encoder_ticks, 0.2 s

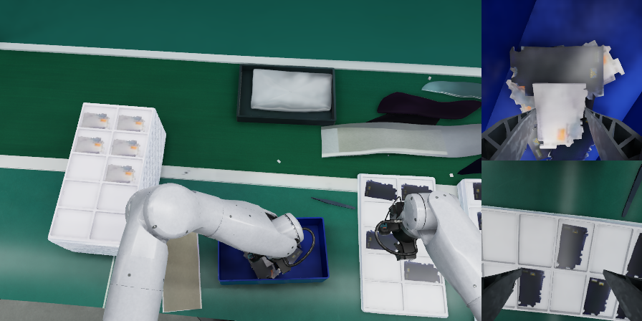R joints -7 -4 -9 -103 0 14 73, 320 -401 143, 0 0 -100, 100 5 0, 82. L joints -4 -96 40 -90 41 -41 -31, 291 -87 44, 0 0 -100, 87 49 -1, 50. Camera 74 -14 1277, 37 2 -93, 3 -100 -1
1964,2001,1942,871,2048,2212,2883,82,2001,958,2503,1024,2517,1586,1694,50

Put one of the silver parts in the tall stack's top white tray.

1964,2001,1942,871,2048,2212,2883,82,1965,975,2489,994,2489,1578,1682,40
